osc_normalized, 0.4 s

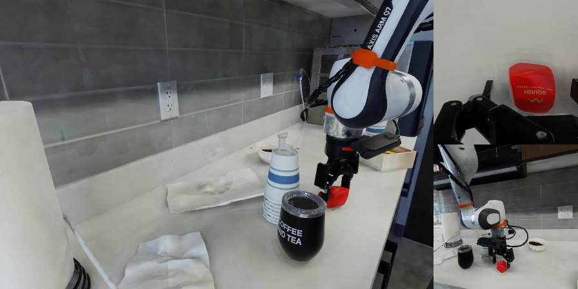R 369 -70 32, 0 -2 -100, 7 100 -2, 88. Camera 86 534 373, 76 -58 -31, -61 -79 -2

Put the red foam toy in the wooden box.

[-0.002, 0.001, -0.002, 0.000, 0.000, 0.000, -1.00]
